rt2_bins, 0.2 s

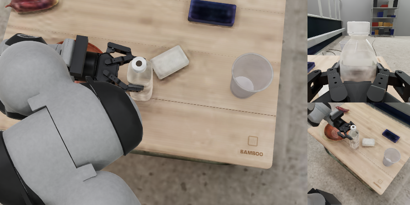R 474 95 142, 1 -100 -10, -100 -1 -1, 57. Camera 158 17 1047, 27 4 -96, 14 -99 0

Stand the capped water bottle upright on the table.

0 128 128 129 128 128 128 1
